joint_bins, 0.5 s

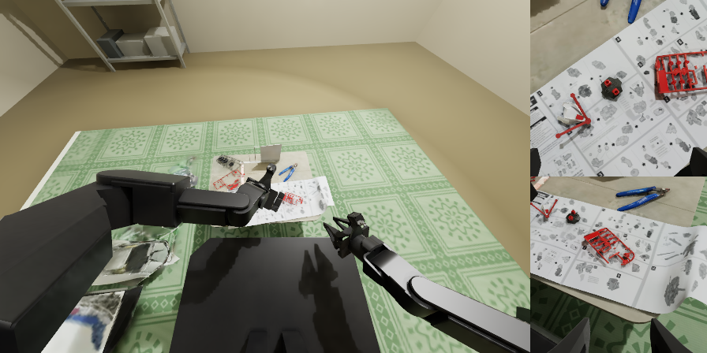R joints 21 52 46 -122 -28 -29 10, 329 -191 146, 73 37 -57, 45 -89 -1, 38. L joints 44 -23 -99 109 59 63 -40, 446 20 123, 42 -24 -87, -48 -88 1, 93. Torso joints 276. Base. Camera 218 26 645, 50 0 -86, -1 -100 0

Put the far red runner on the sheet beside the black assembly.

128 128 128 128 128 128 128 101 131 121 127 135 128 128 125 237 128 128 128 128
